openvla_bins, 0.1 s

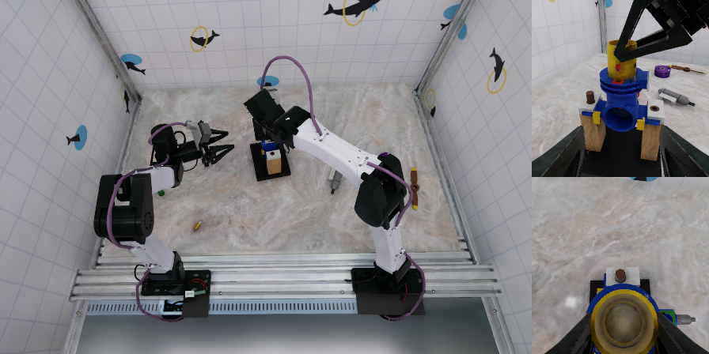R 10 -159 925, -9 -25 96, 98 -17 5, 39. L -116 -110 928, 93 -30 21, 37 80 -47, 50. Camera 945, -4 -49 -87

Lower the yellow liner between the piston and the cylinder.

128 129 130 128 128 128 77 128 128 128 128 128 128 134
